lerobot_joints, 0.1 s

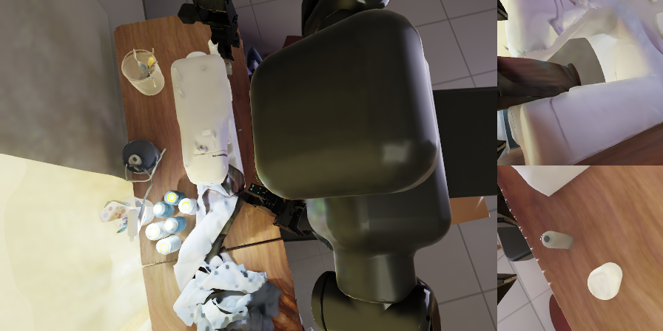R joints 79 -86 -43 -103 -143 52 -48, 197 -446 127, -20 9 -98, -39 -92 0, 49. L joints 42 19 -37 -94 -105 24 41, 188 23 105, 86 -50 8, 20 18 -96, 107. Camera 169 74 942, -1 -15 -99, -100 5 0
{"right_j1.pos": 79.2, "right_j2.pos": -85.9, "right_j3.pos": -43.1, "right_j4.pos": -102.7, "right_j5.pos": -143.1, "right_j6.pos": 52.1, "right_j7.pos": -48.2, "right_grip.pos": 45, "left_j1.pos": 41.7, "left_j2.pos": 18.7, "left_j3.pos": -36.7, "left_j4.pos": -94.0, "left_j5.pos": -104.7, "left_j6.pos": 24.3, "left_j7.pos": 40.6, "left_grip.pos": 100}

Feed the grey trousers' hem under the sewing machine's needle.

{"right_j1.pos": 79.2, "right_j2.pos": -85.9, "right_j3.pos": -43.1, "right_j4.pos": -102.7, "right_j5.pos": -143.1, "right_j6.pos": 52.1, "right_j7.pos": -48.2, "right_grip.pos": 46, "left_j1.pos": 42.1, "left_j2.pos": 19.8, "left_j3.pos": -36.7, "left_j4.pos": -94.0, "left_j5.pos": -104.5, "left_j6.pos": 23.6, "left_j7.pos": 41.6, "left_grip.pos": 100}
